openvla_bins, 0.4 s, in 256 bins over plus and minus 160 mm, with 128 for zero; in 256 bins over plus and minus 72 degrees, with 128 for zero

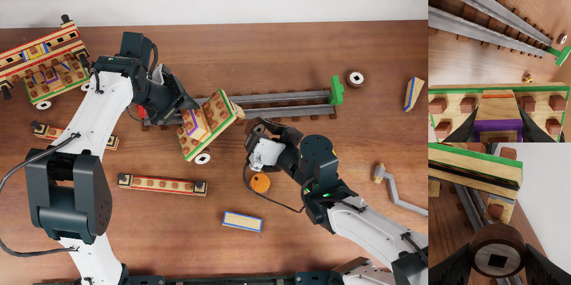R 99 -27 802, -57 -57 59, 42 -82 -40, 51. L -56 -75 823, 65 21 73, 66 -62 -41, 31. Camera 898, -1 -35 -94

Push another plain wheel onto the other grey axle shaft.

123 125 127 128 125 130 27 128 128 128 128 128 128 0
